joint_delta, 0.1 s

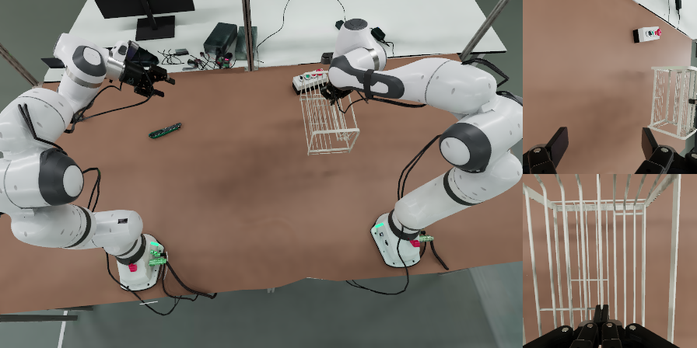R joints 19 -5 5 -121 0 116 26, 472 -306 290, 0 0 -100, -2 -100 0, 3. L joints 0 -12 -5 -124 -50 112 12, 510 330 393, 9 -70 -71, 3 -71 70, 80. Camera -289 27 1229, 44 -2 -90, -8 -100 -2

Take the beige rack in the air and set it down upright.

R531555533565500489534497 L461495498404322558609474
